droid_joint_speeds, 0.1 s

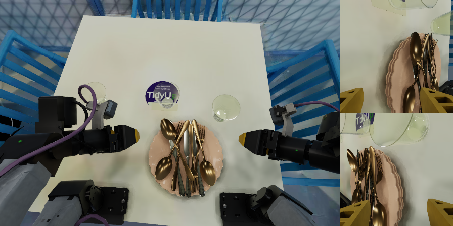R joints -33 66 32 -62 -47 -33, 174 -199 96, 34 66 -67, 9 -73 -68, 53. L joints 5 50 24 -45 43 -7, 170 131 93, 30 -66 -69, -5 -73 68, 54. Camera 56 3 574, 37 3 -93, 4 -100 -2

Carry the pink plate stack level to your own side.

[-0.02, -0.03, 0.10, -0.12, 0.01, -0.01, 0.42, -0.02, 0.01, 0.12, -0.11, -0.02, -0.01, 0.42]
